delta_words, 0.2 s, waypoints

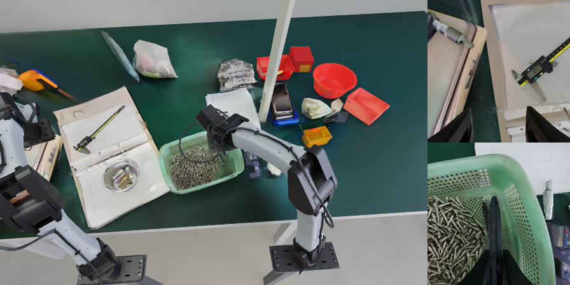R 17 745 508, 0 88 48, 99 -6 11, 11. L -593 679 499, -20 87 45, 92 1 40, 45. Camera 882, -2 82 57, 100 2 0

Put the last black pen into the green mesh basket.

R down 3 near 1 tipaway 0 close 3 L right 0 tipaway 0 open 1
